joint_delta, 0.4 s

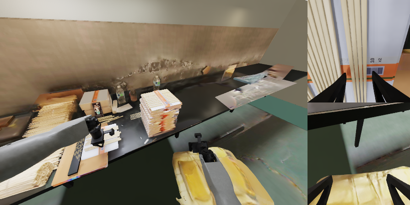R joints 5 -8 1 98 -1 -41 -1, 603 -274 -23, 80 -7 -60, 1 -99 12, 89. L joints 58 69 -78 -92 3 42 67, 543 433 67, -1 0 -100, -94 -35 1, 43. Torso joints -345. Base. Camera 151 61 703, 81 0 -58, 0 -100 0

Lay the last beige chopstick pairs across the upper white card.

L512510501487499510527502 B500500500
